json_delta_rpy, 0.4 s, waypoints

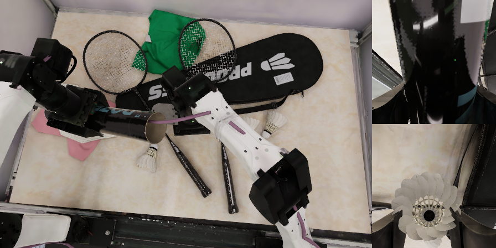R 343 -20 70, -1 2 -100, 98 18 0, 47. L 291 244 178, -3 -13 -99, 98 -18 0, 62. Camera 149 3 776, 25 3 -97, 10 -99 -1

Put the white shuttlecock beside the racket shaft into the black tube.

{"right": {"position": {"x": -18.7, "y": -1.1, "z": 64.8}, "rotation": {"roll": 20.8, "pitch": 1.0, "yaw": -12.4}, "grip": 0.49}, "left": {"position": {"x": 0.2, "y": -0.4, "z": 0.1}, "rotation": {"roll": 0.1, "pitch": 0.0, "yaw": 0.5}, "grip": 0.23}}
